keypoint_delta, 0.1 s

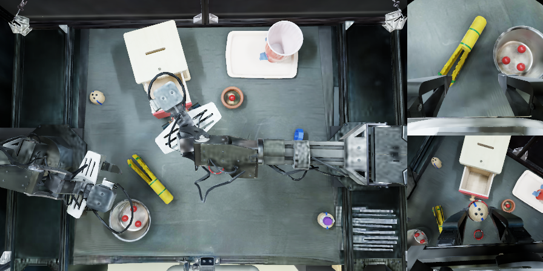R -65 676 99, -27 86 43, 84 0 54, 46. L -244 716 -77, 45 88 -15, -31 -1 -95, 62. Camera 849, -1 100 8, 100 1 0

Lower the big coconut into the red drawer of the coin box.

R484492528536497531465499482 L501497498489507504490505513
